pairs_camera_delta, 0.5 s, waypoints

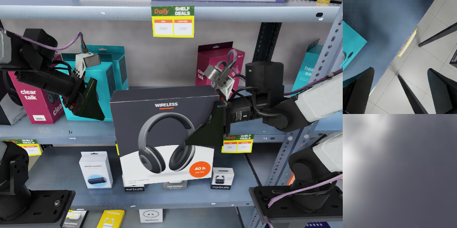R 38 41 472, -99 16 -4, -11 -47 87, 62. L -219 -13 580, 68 29 68, 58 35 -73, 86. Camera 424, 1 -84 -55

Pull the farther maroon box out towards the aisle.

R: position x=+20 y=+12 z=-46 rotation rx=+4.3 ry=-13.1 rz=-3.7 grip=-41 | L: position x=+130 y=-29 z=+65 rotation rx=+13.8 ry=+3.8 rz=+5.2 grip=+1
